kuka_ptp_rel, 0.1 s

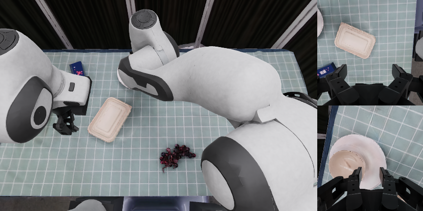R joints 18 29 12 -104 -12 141 58, 599 88 141, 15 6 -99, -90 -41 -16, 35. L joints 0 -41 1 -154 0 113 44, 326 257 297, -1 -1 -100, -100 -3 1, 85. Camera 156 1 867, 36 2 -93, 8 -100 0

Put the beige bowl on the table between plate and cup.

R: PTP_REL {A1 0.26, A2 0.73, A3 -0.06, A4 0.45, A5 -0.11, A6 0.19, A7 0.07}
R: GRIP(34.8)
